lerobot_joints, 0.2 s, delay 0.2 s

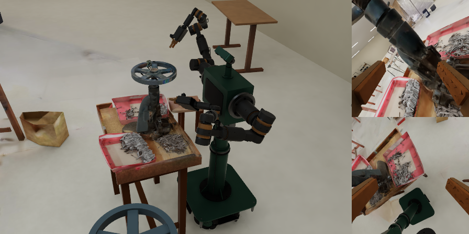R joints 98 30 143 115 123 -97 -94, 183 -491 426, 58 -1 -81, -51 -78 -36, 72. L joints -23 85 22 -137 -3 74 -73, 337 -33 266, 63 -76 -15, -60 -37 -71, 55. Camera 872 1473 1243, -28 -78 -56, -94 34 0
{"right_j1.pos": 98.4, "right_j2.pos": 30.2, "right_j3.pos": 143.0, "right_j4.pos": 114.9, "right_j5.pos": 123.1, "right_j6.pos": -97.2, "right_j7.pos": -94.4, "right_grip.pos": 100, "left_j1.pos": -23.1, "left_j2.pos": 84.6, "left_j3.pos": 22.0, "left_j4.pos": -137.1, "left_j5.pos": -3.3, "left_j6.pos": 73.8, "left_j7.pos": -73.2, "left_grip.pos": 76}

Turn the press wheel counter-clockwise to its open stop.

{"right_j1.pos": 98.4, "right_j2.pos": 30.2, "right_j3.pos": 143.0, "right_j4.pos": 114.9, "right_j5.pos": 123.1, "right_j6.pos": -97.2, "right_j7.pos": -94.4, "right_grip.pos": 100, "left_j1.pos": -25.2, "left_j2.pos": 77.3, "left_j3.pos": 12.8, "left_j4.pos": -138.2, "left_j5.pos": -8.6, "left_j6.pos": 65.3, "left_j7.pos": -50.4, "left_grip.pos": 76}
